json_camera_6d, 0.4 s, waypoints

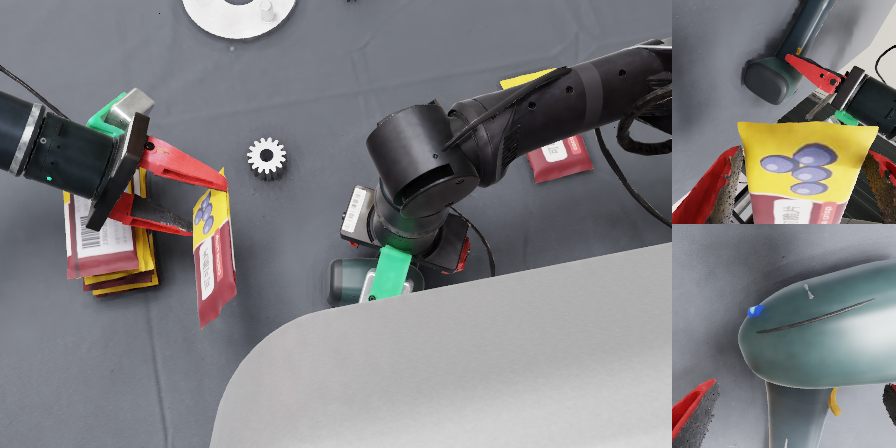R 67 24 755, 0 32 95, -96 -28 10, 87. L -124 -16 669, 86 32 40, 52 -54 -66, 66. Camera 785, 0 -28 -96
{"right": {"position": [0.067, 0.024, 0.755], "rotation": [-0.294, 0.907, -0.301, -0.956, -0.278, 0.096], "gripper": 0.087}, "left": {"position": [-0.124, -0.016, 0.669], "rotation": [-0.002, -0.778, 0.628, 0.518, -0.538, -0.665], "gripper": 0.066}}

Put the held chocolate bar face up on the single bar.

{"right": {"position": [0.036, -0.029, 0.682], "rotation": [0.157, 0.947, -0.280, -0.980, 0.115, -0.162], "gripper": 0.088}, "left": {"position": [-0.082, -0.052, 0.726], "rotation": [-0.335, -0.715, 0.614, 0.848, -0.513, -0.135], "gripper": 0.025}}
